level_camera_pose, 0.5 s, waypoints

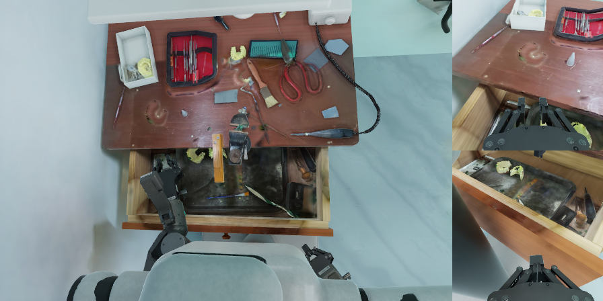R 77 1001 -122, -51 49 71, 81 0 59, 0. L -307 927 117, -30 40 87, 95 1 32, 20. Camera 973, -14 98 15, 99 14 0
R519750219449549571581500559000 L423732279470540587595501532020

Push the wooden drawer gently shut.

R520755220455550574586500552000 L423732279470540587595501532021
